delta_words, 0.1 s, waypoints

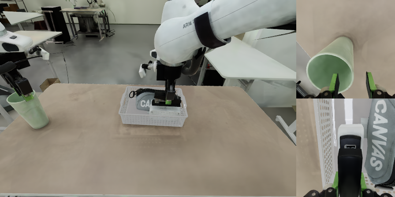R 91 365 452, 1 100 0, 6 0 100, 28. L -437 309 394, -7 100 4, 85 8 -52, 43. Camera 485, 1 63 78, 100 -2 0

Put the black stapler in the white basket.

R left 2 down 12 tipaway 0 close 28 L right 2 down 16 tipaway 0 open 1
